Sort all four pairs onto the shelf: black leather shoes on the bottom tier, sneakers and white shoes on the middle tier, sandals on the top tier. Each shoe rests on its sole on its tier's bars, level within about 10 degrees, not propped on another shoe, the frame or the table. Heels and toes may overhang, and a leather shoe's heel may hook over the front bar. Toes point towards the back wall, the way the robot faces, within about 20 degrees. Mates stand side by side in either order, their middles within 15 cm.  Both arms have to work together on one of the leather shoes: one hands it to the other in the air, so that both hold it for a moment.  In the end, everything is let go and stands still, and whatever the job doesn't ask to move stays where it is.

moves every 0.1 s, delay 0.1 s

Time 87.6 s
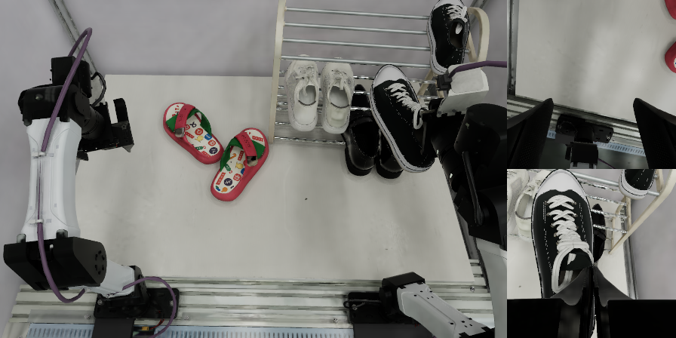C560 R581642354505529596598479501003 L416681360486590541597503526086

R511524501508509504497
R509521509510508505497
R509515514513507505497
R509512516516507506497
R508508516516507506497
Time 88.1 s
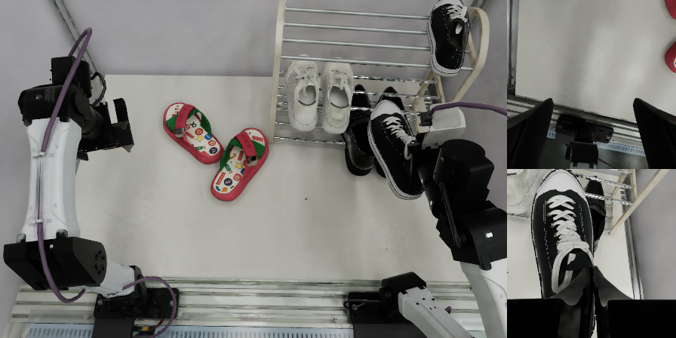C560 R584663352511534593597477497003 L416681360486590541597503526086

R505501516517505506497
R503494516516504506497
R504489515516504505497
R503486513515503505497
R501484512515503505497
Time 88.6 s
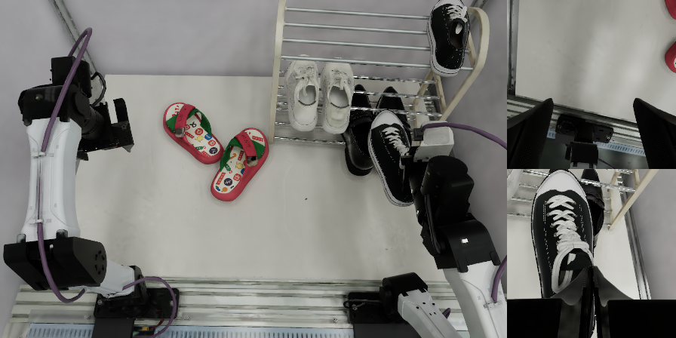C560 R586675354515532594597478492003 L416681360486590541597503526086

R501483511514502505497
R500482510514502505497
R501482509513502505497
R501482509513502504497
R501483509512502504497
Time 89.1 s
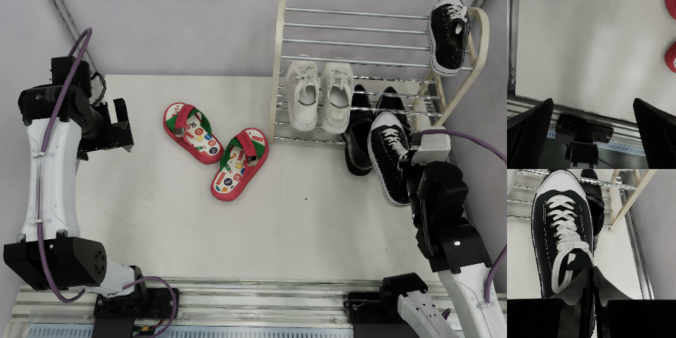C560 R587679355516530594597478490003 L416681360486590541597503526086

R500481509512502504497
R500479509512501504497
R500476508512501504497
R500475508512501504497
R499475508512501504497
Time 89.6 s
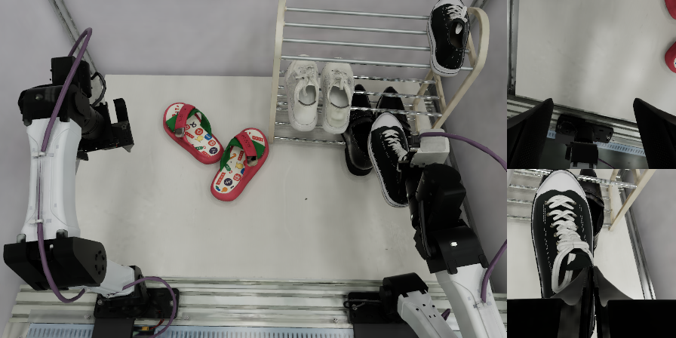C560 R587680355517529594597479489003 L416681360486590541597503526086

R499476508511501504497
R499478507510501504497
R499481506509501503497
R499485504507500503497
R499488503505500502497
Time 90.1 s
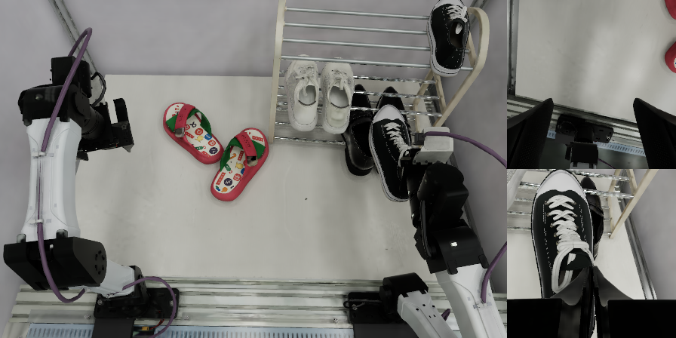C560 R587677357516523596598482488003 L416681360486590541597503526086

R500493501
R500496500
R500498499
R500498499
R500498499
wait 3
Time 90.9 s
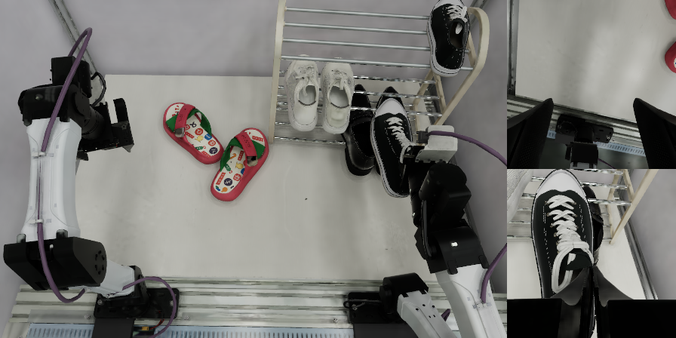C560 R587675357517520597598484486003 L416681360486590541597503526086

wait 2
R500502499
R500503499
R500503499
R497488520504495500497
R494474540510491500497
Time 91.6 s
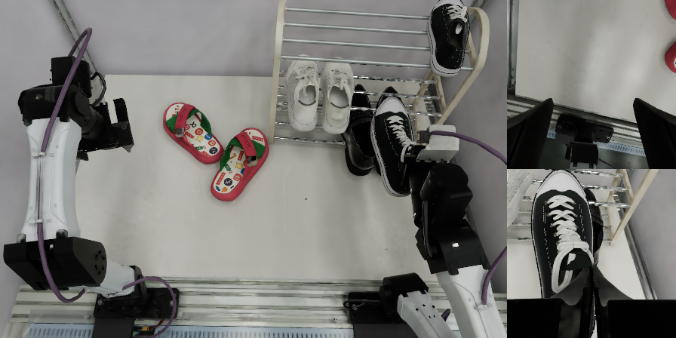C560 R587674357517519597598484486003 L416681360486590541597503526086

R496473553510492500497
R495478559509494500497
R495484552507495499497
R498487548505497499497
R501482546506499499497
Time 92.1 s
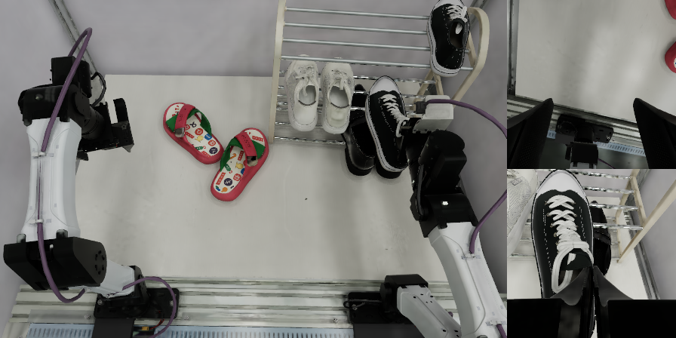C560 R587674375512520597599486491003 L416681360486590541597503526086

R503481547506500499497
R502488547504500498497
R502495546501500498497
R503497543500500498497
R503499539499500498497
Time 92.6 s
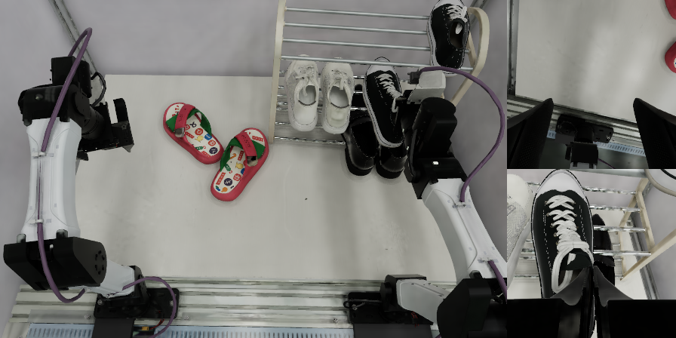C560 R588674393513522597599486490003 L416681360486590541597503526086

R503500533500500499497
R502499527500500499497
R502499522500500499497
R501496515
R501499510
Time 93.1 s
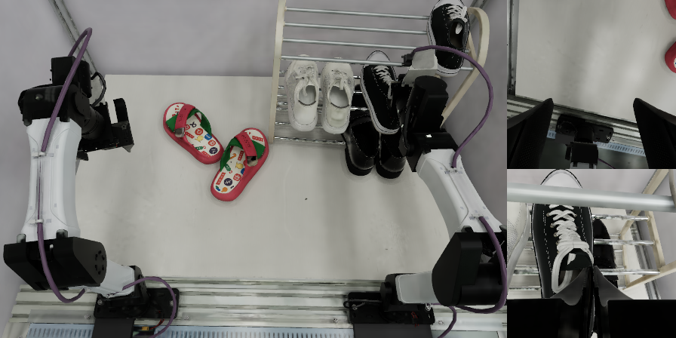C560 R589676404514527595598486490003 L416681360486590541597503526086

R501502507500499498497
R501504507
R501506508499499498497
R501505508
R501504508500500499497
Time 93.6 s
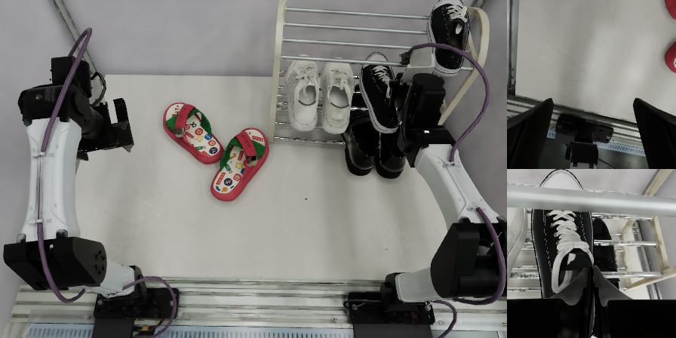C560 R589679406514530595598485490003 L416681360486590541597503526086

R501502508
R501498506
R501498505
R501498504
R501498504
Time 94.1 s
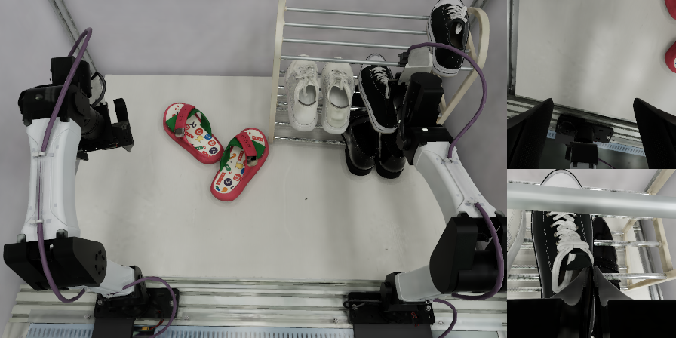C560 R589680407514531594598485490003 L416681360486590541597503526086

R501498504
R501498504
R501498503
R501497502
R500497501
R500498500
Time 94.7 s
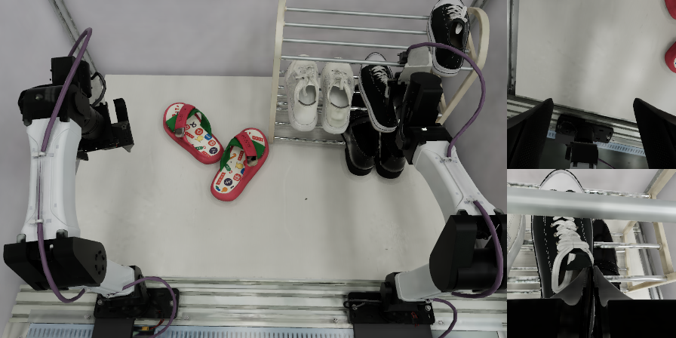C560 R589680408514530594598485490003 L416681360486590541597503526086

R500497500
hold
hold
hold
R500499500499500500517
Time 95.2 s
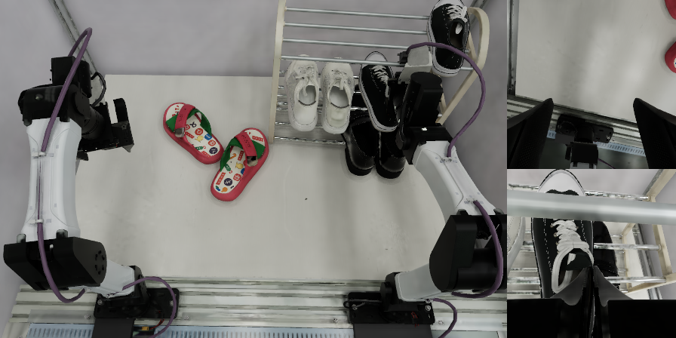C560 R589680408514529595598484490003 L416681360486590541597503526086

R500499500499500500516
R500500499499500500514
R500516495494500500500
R500526492491500500500
R500526492491500500500
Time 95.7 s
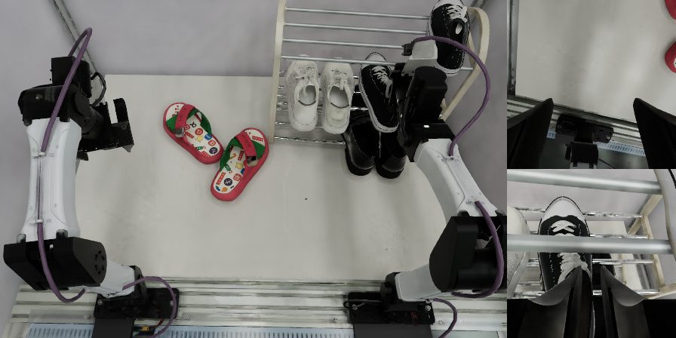C560 R589673410514522597598485489018 L416681360486590541597503526086

R495518481491499500500
R490508471491499500500
R489499459493499500500
R488491454495499500500
R488491451496499500500
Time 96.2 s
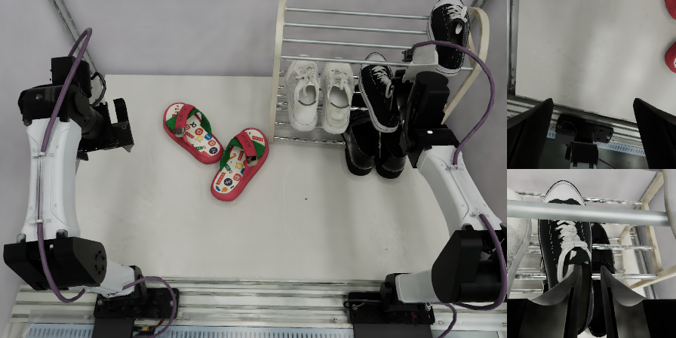C560 R588673403513526596598485491018 L416681360486590541597503526086

R496483454496502502500
R503475457496504505500
R512463473497505510500
R517447488499506513500
R520439498501505516500
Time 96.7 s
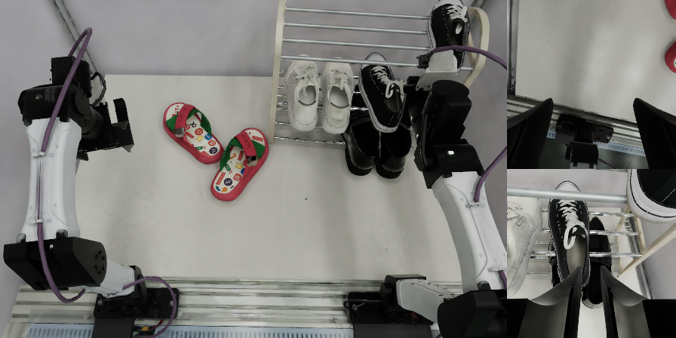C560 R588658388514524596599489489018 L416681360486590541597503526086

R518445503499504517500
R514458505497502518500
R511463506496501518500
R510473511494500518500
R510480517493500517500
